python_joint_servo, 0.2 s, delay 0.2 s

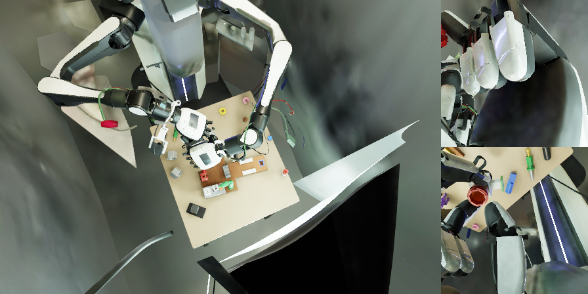R joints 13 -46 34 -3 -38 -70, 345 -74 206, -37 31 -88, -65 -76 0, 24, tips 44 98 65, 46 48 71, 22 75 5, 35 74 -9, 46 75 -28. L joints 12 -91 94 107 -54 -76, 343 -60 143, -96 -24 -13, 26 -95 -18, 28, tips 39 -100 72, 39 -45 74, 22 -73 14, 36 -74 -2, 51 -73 -16. Camera 766 -135 1452, -26 10 -96, 37 93 0
right.servo_j([0.229, -0.800, 0.587, -0.059, -0.666, -1.218])
right.gripper.move(0.024)
right.move_thumb(0.044, 0.098, 0.065)
right.move_index(0.046, 0.048, 0.071)
right.move_middle(0.022, 0.075, 0.005)
right.move_ring(0.035, 0.074, -0.009)
right.move_little(0.046, 0.075, -0.028)
left.servo_j([0.212, -1.588, 1.639, 1.874, -0.945, -1.329])
left.gripper.move(0.028)
left.move_thumb(0.039, -0.100, 0.072)
left.move_index(0.039, -0.045, 0.074)
left.move_middle(0.022, -0.073, 0.014)
left.move_ring(0.036, -0.074, -0.002)
left.move_little(0.051, -0.073, -0.016)

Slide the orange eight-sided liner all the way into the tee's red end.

right.servo_j([0.362, -0.726, 0.459, -0.204, -0.656, -1.145])
right.gripper.move(0.046)
right.move_thumb(0.043, 0.104, 0.066)
right.move_index(0.046, 0.042, 0.073)
left.servo_j([0.215, -1.590, 1.644, 1.873, -0.942, -1.336])
left.gripper.move(0.013)
